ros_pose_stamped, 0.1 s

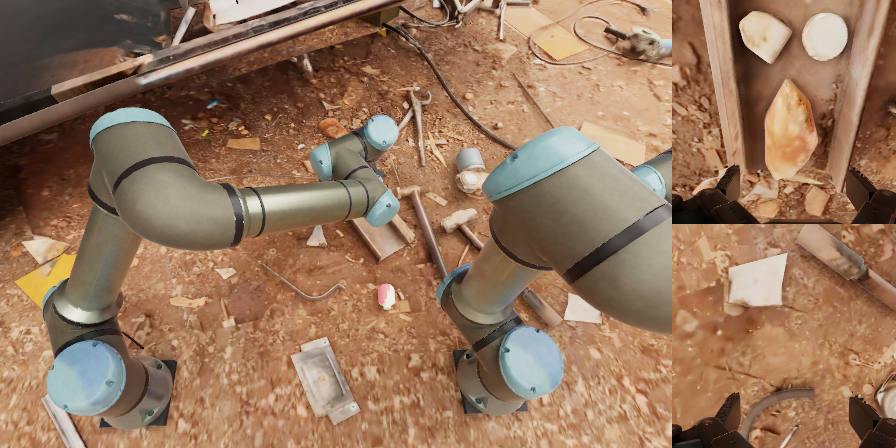R 298 -695 154, 1 0 -100, 39 92 1, 88. L 569 -91 72, 36 22 -91, -51 86 1, 86. Camera -126 -39 936, 52 -2 -86, -3 -100 0
right_pose: {position: {x: 0.2980, y: -0.6945, z: 0.1542}, orientation: {x: 0.200, y: 0.980, z: 0.002, w: 0.003}}
right_gripper: {position: 0.0876}
left_pose: {position: {x: 0.5691, y: -0.0914, z: 0.0723}, orientation: {x: -0.255, y: 0.942, z: 0.060, w: 0.208}}
left_gripper: {position: 0.0865}

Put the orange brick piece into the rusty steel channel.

right_pose: {position: {x: 0.2977, y: -0.6948, z: 0.1542}, orientation: {x: 0.201, y: 0.980, z: 0.003, w: 0.003}}
left_pose: {position: {x: 0.5727, y: -0.0925, z: 0.0724}, orientation: {x: -0.255, y: 0.942, z: 0.060, w: 0.208}}
left_gripper: {position: 0.0869}
